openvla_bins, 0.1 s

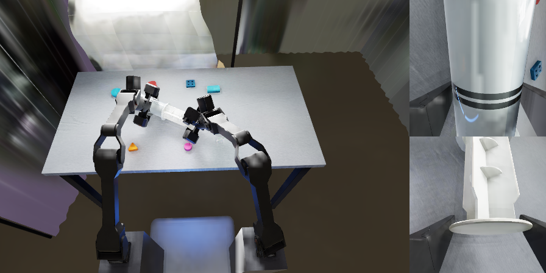R -60 -62 1064, -50 -4 87, 44 -87 22, 68. L -236 -137 1107, 26 -2 96, 36 -92 -12, 63. Camera 918, 0 -54 -84

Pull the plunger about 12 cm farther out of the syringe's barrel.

131 129 128 128 128 128 178 128 128 129 128 128 128 156
